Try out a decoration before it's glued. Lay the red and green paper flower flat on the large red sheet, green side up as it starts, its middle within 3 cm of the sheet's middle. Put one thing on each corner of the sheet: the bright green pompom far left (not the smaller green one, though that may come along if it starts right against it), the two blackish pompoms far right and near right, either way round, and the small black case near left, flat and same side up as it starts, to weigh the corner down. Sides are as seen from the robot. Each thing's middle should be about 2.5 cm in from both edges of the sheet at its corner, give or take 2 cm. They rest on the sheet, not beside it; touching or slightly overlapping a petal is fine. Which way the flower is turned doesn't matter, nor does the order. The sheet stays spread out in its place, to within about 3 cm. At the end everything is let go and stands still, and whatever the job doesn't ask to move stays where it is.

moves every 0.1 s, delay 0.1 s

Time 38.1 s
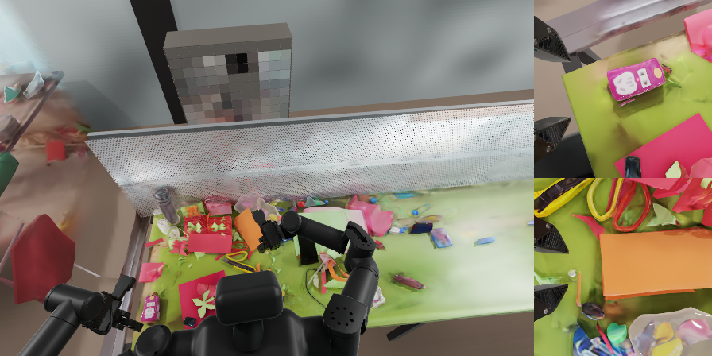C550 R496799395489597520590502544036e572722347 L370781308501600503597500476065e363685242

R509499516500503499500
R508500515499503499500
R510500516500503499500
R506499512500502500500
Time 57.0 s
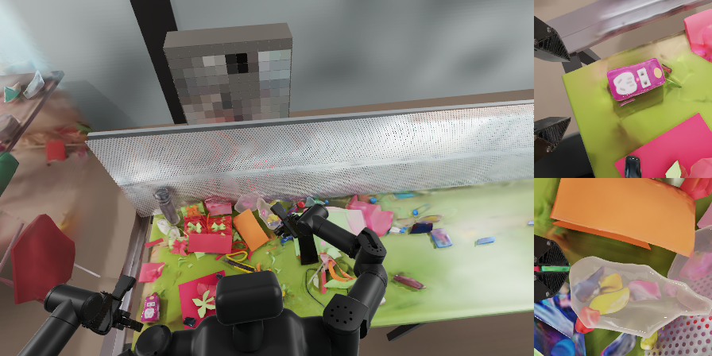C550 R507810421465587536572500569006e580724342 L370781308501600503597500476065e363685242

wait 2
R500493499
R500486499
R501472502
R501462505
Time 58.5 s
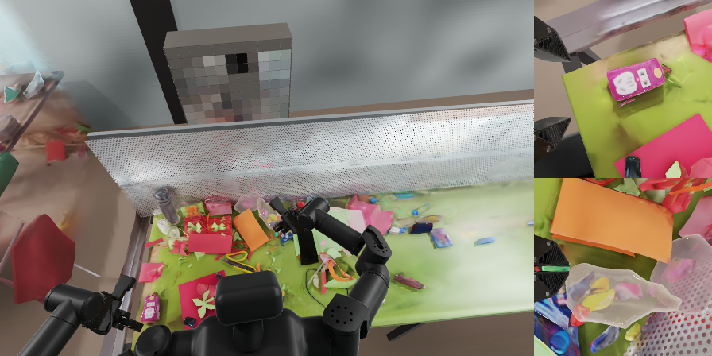C550 R502796418464586536571500571006e581721342 L370781308501600503597500476065e363685242

R461466476503495504500
R463476478503495504500
R465488480503495504500
R471496481502497503500e492516498
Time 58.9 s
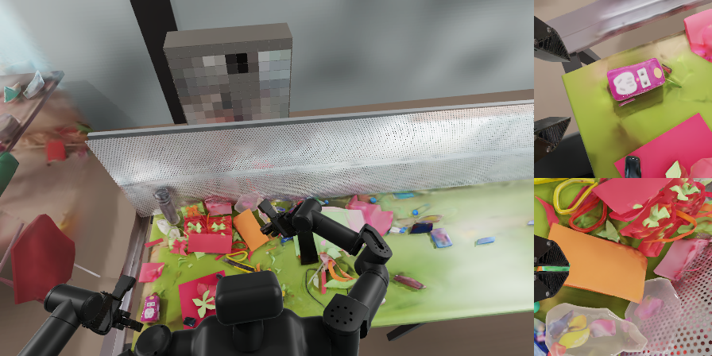C550 R488786409457582537566501575006e580722342 L370781308501600503597500476065e363685242

R469500480502497503500e490518498
R468504479501496503500
R469506479501496503500
R469506480502497503500
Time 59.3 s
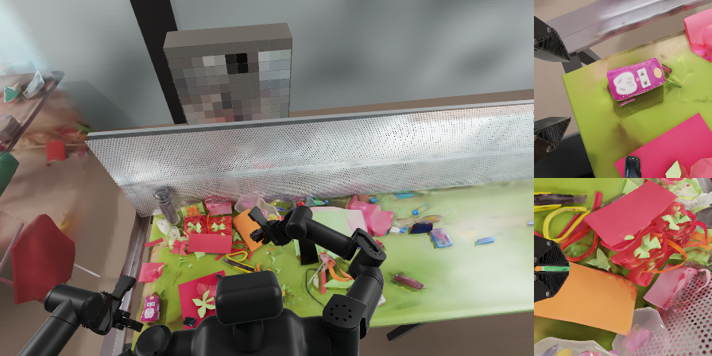C550 R476787402452580537563502578006e576728342 L370781308501600503597500476065e363685242

R468507479502497503500
R468507478501496503500
R469507479501496502500
R469506479502497502500e483520496
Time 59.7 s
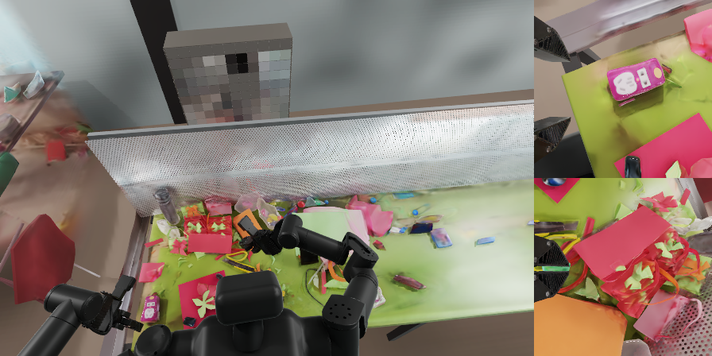C550 R464789394447577537559502581006e571733341 L370781308501600503597500476065e363685242

R468506479502496503500e483521494
R468506477501496504500
R469506479501497503500
R469506478501497502500
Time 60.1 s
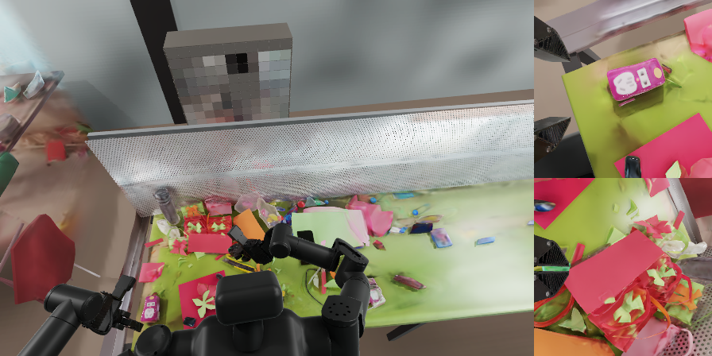C550 R451791386442573536555502583006e565740340 L370781308501600503597500476065e363685242

R468506479501496503500
R469507479502496503500
R470508479502497502500
R469507478501497502500e479515492
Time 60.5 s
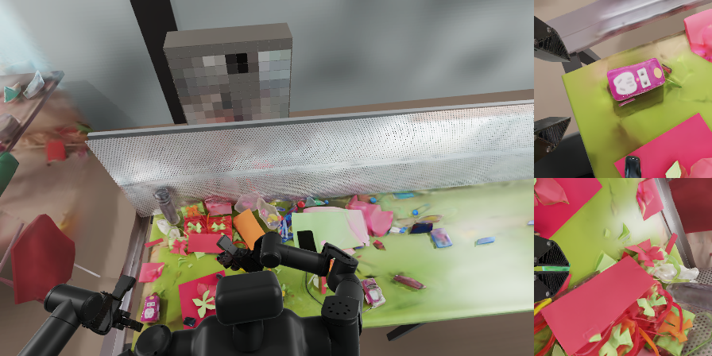C550 R439793378438570535551501586006e558744338 L370781308501600503597500476065e363685242

R468506479501497503500e479515492
R470507479501497503500
R470507478501496503500
R469507478501496502500
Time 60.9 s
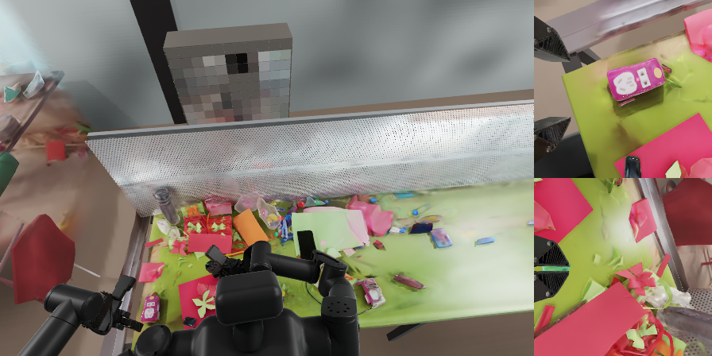C550 R425795369433566534546501589006e549749336 L370781308501600503597500476065e363685242

R469507479502497502500
R469507479502497503500
R470508478501496503500
R470508479501496502500
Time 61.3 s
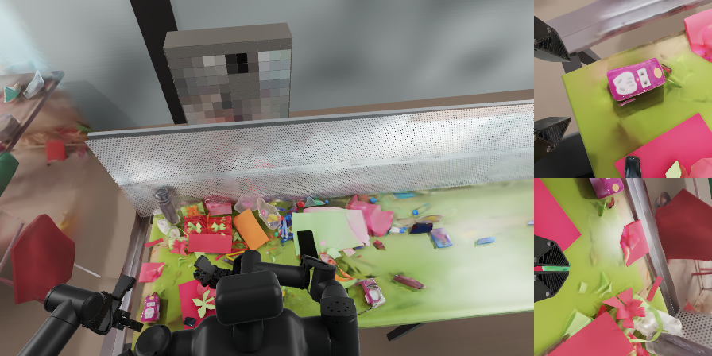C550 R415797362429563533542501591006e542751334 L370781308501600503597500476065e363685242

R474513482
R478516484501498501500
R484517487
R488514490
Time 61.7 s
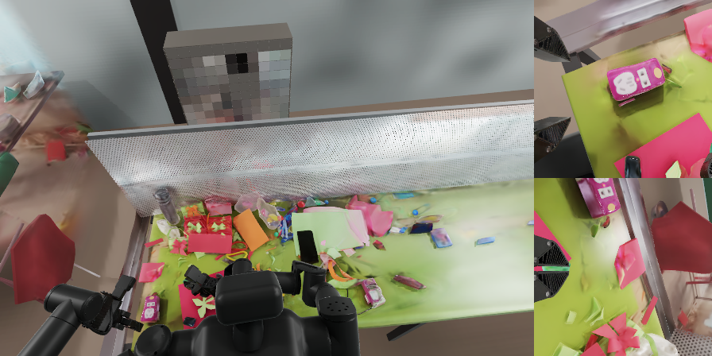C550 R405802355427561532540500592006e535753331 L370781308501600503597500476065e363685242

R489511492
R493506495
R497507497
R498508499
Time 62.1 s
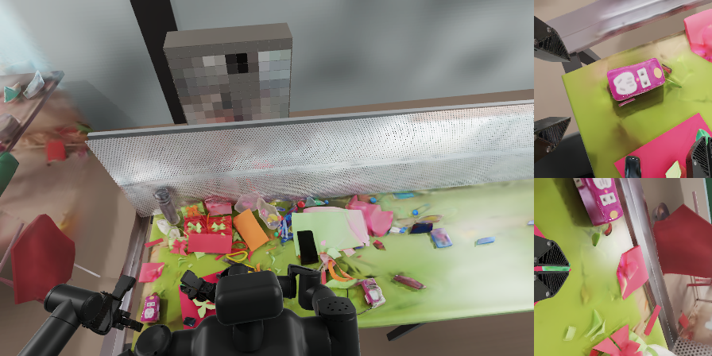C550 R403804354427561532540500592006e532754329 L370781308501600503597500476065e363685242

R498509498
R498508497
R498508498
R499506498
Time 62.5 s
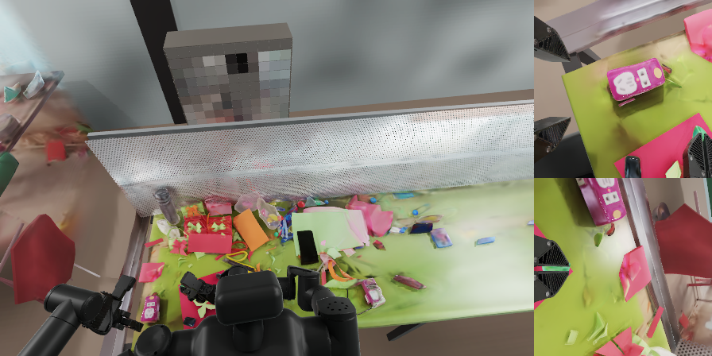C550 R402807353427561531540500592006e532755329 L370781308501600503597500476065e363685242

R499505499
R499505500
R500504500500500500532e501497504
R500502500500500500532e501497504
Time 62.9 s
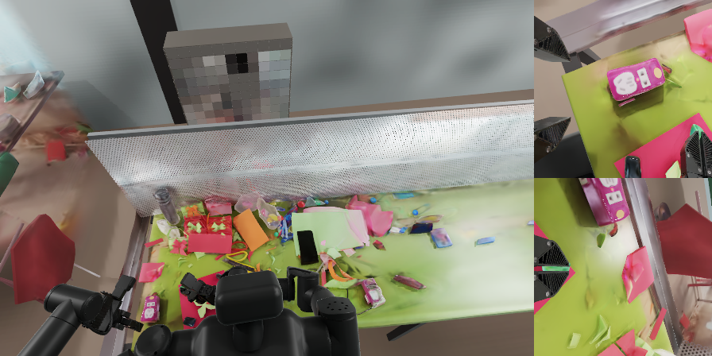C550 R402809352427561531540501592013e531755328 L370781308501600503597500476065e363685242

R501500502501500500524
R502501502501500500509
R501501502
hold
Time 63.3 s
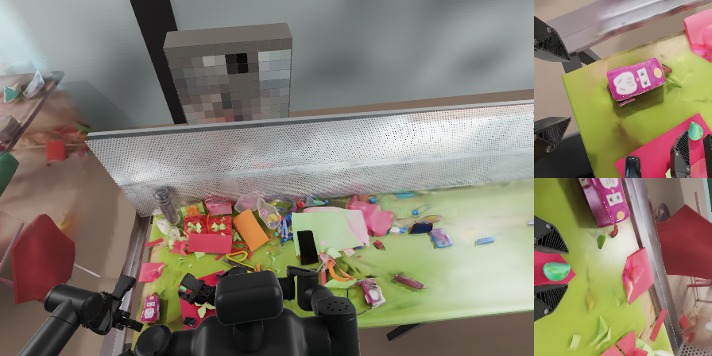C550 R402809352427561531540500592037e531755329 L370781308501600503597500476065e363685242

hold
hold
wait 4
R500484500
R500468500
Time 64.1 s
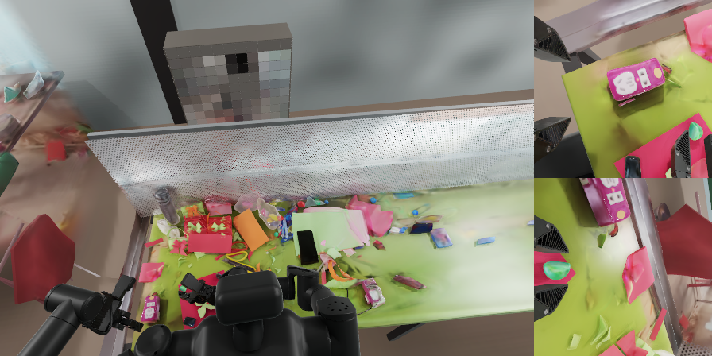C550 R402806352427561531539500592037e534754330 L370781308501600503597500476065e363685242

R515462507
R532468512
R543475516
R541473515
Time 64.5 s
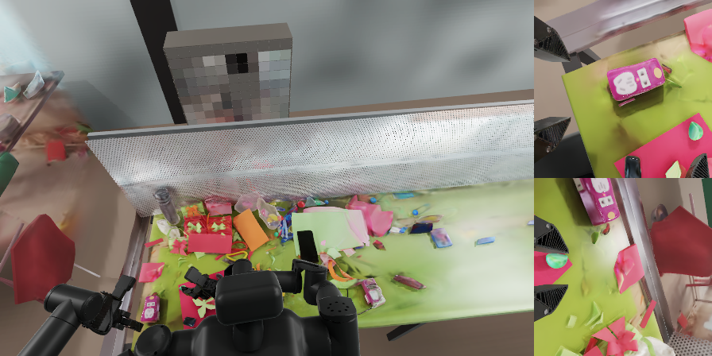C550 R414794356427561531539501592037e543750334 L370781308501600503597500476065e363685242

R541472515
R541472516
R525482510e522496499
R508493505e507501497
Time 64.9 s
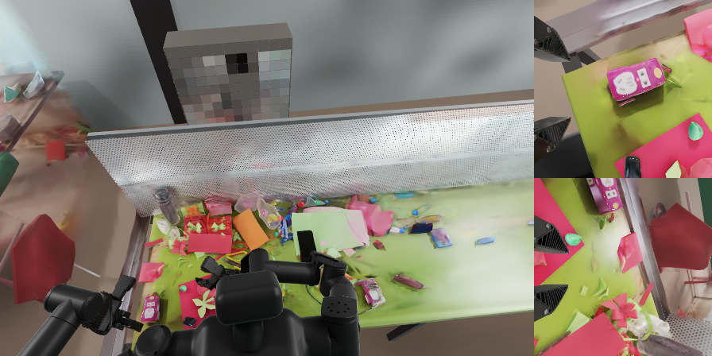C550 R426786361427561532540499592037e553748336 L370781308501600503597500476065e363685242

R500500498
R499500498
hold
hold
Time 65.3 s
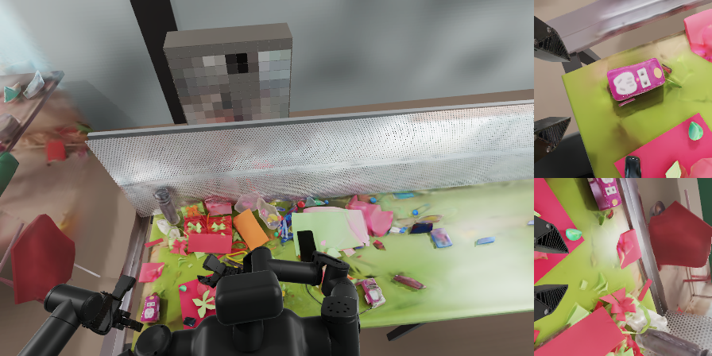C550 R426786361427561532540500592037e554748336 L370781308501600503597500476065e363685242

hold
hold
hold
hold
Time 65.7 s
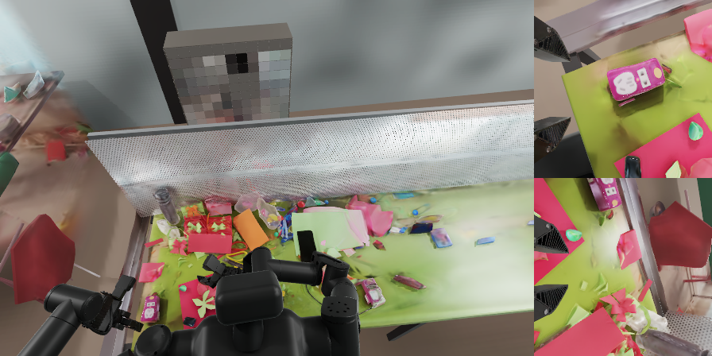C550 R426786361427561531540500592037e554748336 L370781308501600503597500476065e363685242

hold
hold
hold
hold
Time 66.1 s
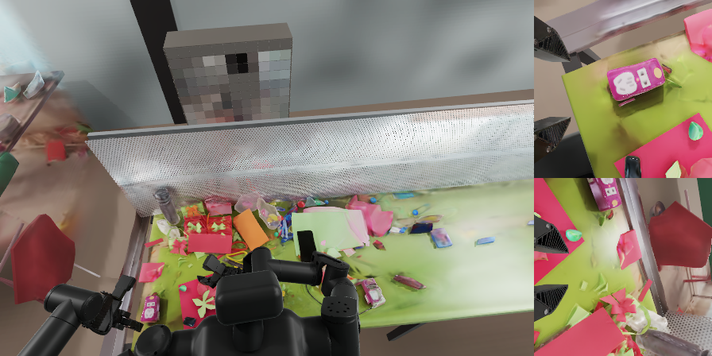C550 R426786361427561531540500592037e554748336 L370781308501600503597500476065e363685242

hold
hold
hold
hold
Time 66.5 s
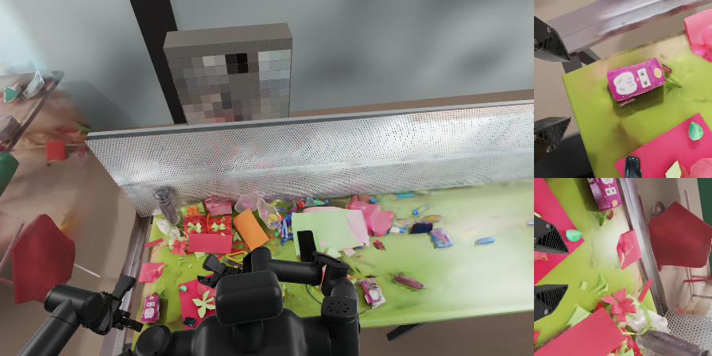C550 R426786361427561531540500592037e554748336 L370781308501600503597500476065e363685242

done
